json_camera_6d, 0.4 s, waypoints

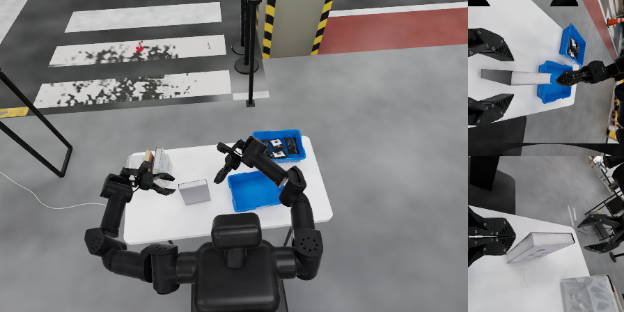R -92 136 1387, -58 74 35, -18 -54 82, 0. L -317 153 1349, 79 22 57, 21 77 -60, 65. Camera 1443, -2 -55 -84
{"right": {"position": [-0.092, 0.136, 1.387], "rotation": [-0.798, -0.410, -0.442, -0.180, -0.537, 0.824], "gripper": 0.000}, "left": {"position": [-0.317, 0.153, 1.349], "rotation": [0.569, -0.597, -0.565, 0.213, 0.771, -0.601], "gripper": 0.065}}

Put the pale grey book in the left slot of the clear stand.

{"right": {"position": [-0.081, 0.128, 1.376], "rotation": [-0.796, -0.412, -0.443, -0.179, -0.539, 0.823], "gripper": 0.000}, "left": {"position": [-0.317, 0.150, 1.336], "rotation": [0.559, -0.553, -0.618, 0.211, 0.816, -0.539], "gripper": 0.075}}
